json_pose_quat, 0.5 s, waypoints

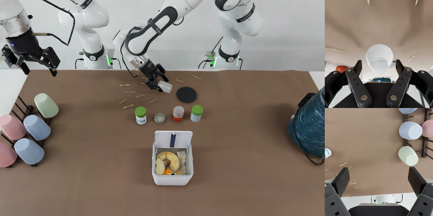R 541 -407 372, 1 0 -100, -9 -100 0, 88. L 283 11 32, 28 66 -69, -91 42 3, 76. Camera 1058 -30 889, -59 3 -81, 1 100 2
{"right": {"position": [0.541, -0.407, 0.372], "rotation": [0.002, -0.999, 0.045, -0.003], "gripper": 0.088}, "left": {"position": [0.283, 0.011, 0.032], "rotation": [0.322, -0.491, 0.779, 0.222], "gripper": 0.076}}

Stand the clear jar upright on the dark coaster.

{"left": {"position": [0.283, 0.016, 0.026], "rotation": [0.319, -0.500, 0.777, 0.209]}}
